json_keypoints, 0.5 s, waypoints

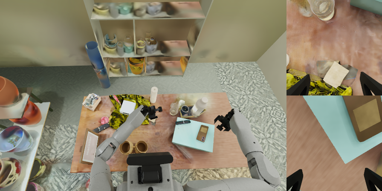R 459 -649 222, -15 10 -98, 77 63 -5, 88. L 614 -113 174, 17 -54 -83, -99 -12 -12, 72. Camera 80 36 1452, 50 -3 -87, -4 -100 1
{"right": {"points": [476.2, -660.8, 339.8, 417.0, -683.0, 224.4, 500.3, -614.8, 218.9]}, "left": {"points": [594.0, -47.9, 272.9, 568.9, -118.0, 168.2, 659.1, -107.1, 179.3]}}

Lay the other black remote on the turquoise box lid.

{"right": {"points": [475.9, -660.8, 339.6, 416.6, -683.4, 224.2, 500.3, -614.5, 218.7]}, "left": {"points": [589.7, 126.1, 226.4, 574.8, 71.7, 111.0, 661.9, 97.1, 124.2]}}
